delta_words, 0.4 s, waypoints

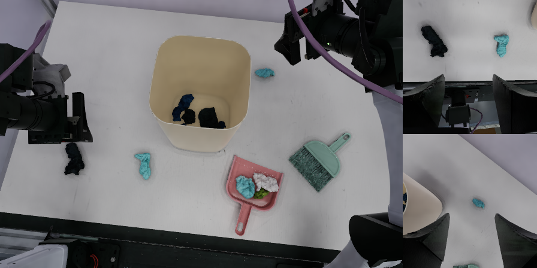R 203 465 351, -41 57 71, 85 -6 53, 70. L -280 569 156, 13 96 23, 99 -13 2, 73. Camera 746, 1 96 28, 100 -2 0

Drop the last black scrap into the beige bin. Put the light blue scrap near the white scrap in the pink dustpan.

R right 35 down 157 away 45 tipnear 2 ccw 26 tipleft 3 close 1 L left 64 down 88 near 10 tipnear 12 ccw 10 tipleft 5 open 1
